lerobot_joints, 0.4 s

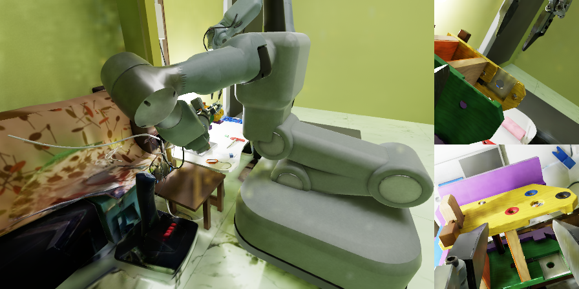R joints -82 -63 48 125 -81 29 35, 310 -131 285, -4 22 -98, -96 26 10, 50. L joints -6 -11 97 -130 -78 -35 23, 263 7 287, 36 -93 7, -82 -28 50, 101. Camera -223 800 567, 44 -77 -46, -87 -49 -1
{"right_j1.pos": -81.7, "right_j2.pos": -63.4, "right_j3.pos": 48.1, "right_j4.pos": 125.1, "right_j5.pos": -81.0, "right_j6.pos": 29.5, "right_j7.pos": 35.4, "right_grip.pos": 49, "left_j1.pos": -6.2, "left_j2.pos": -10.6, "left_j3.pos": 96.6, "left_j4.pos": -130.3, "left_j5.pos": -77.9, "left_j6.pos": -35.0, "left_j7.pos": 22.7, "left_grip.pos": 100}

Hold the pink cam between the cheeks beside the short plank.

{"right_j1.pos": -82.1, "right_j2.pos": -65.1, "right_j3.pos": 40.5, "right_j4.pos": 124.0, "right_j5.pos": -76.7, "right_j6.pos": 30.1, "right_j7.pos": 35.8, "right_grip.pos": 50, "left_j1.pos": -6.2, "left_j2.pos": -10.6, "left_j3.pos": 96.6, "left_j4.pos": -130.3, "left_j5.pos": -77.9, "left_j6.pos": -35.0, "left_j7.pos": 22.7, "left_grip.pos": 100}
